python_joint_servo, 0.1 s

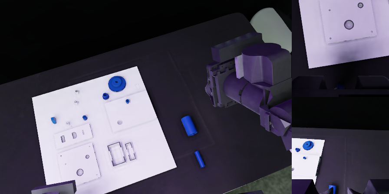R joints 0 72 73 -41 0 0, 340 -248 230, 76 1 -65, 1 -100 0, 28. L joints -13 66 35 -38 0 0, 197 206 33, 36 -8 -93, -23 -97 0, 13. Camera 157 10 761, 39 -16 -91, -40 -92 -1
right.servo_j([0.004, 1.255, 1.267, -0.716, -0.003, 0.005])
right.gripper.move(0.028)
left.servo_j([-0.232, 1.150, 0.616, -0.659, -0.006, 0.002])
left.gripper.move(0.013)

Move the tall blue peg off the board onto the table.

left.servo_j([-0.232, 1.148, 0.616, -0.658, -0.006, 0.003])
left.gripper.move(0.031)
